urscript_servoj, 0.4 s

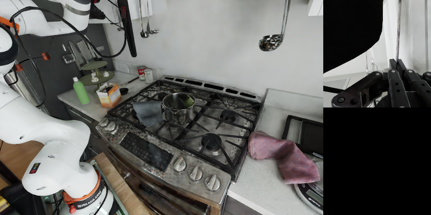R joints -40 -27 68 -97 -28 166 61, 537 472 628, 96 26 -10, -24 96 14, 6. Camera 53 -485 583, 49 67 -56, 76 -64 -10
servoj([-0.7059, -0.4645, 1.1806, -1.6953, -0.4890, 2.8933, 1.0593])
rq_move(237)

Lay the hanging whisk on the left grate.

servoj([-0.6417, -0.4600, 1.1096, -1.7240, -0.4656, 2.9012, 1.1013])
rq_move(255)
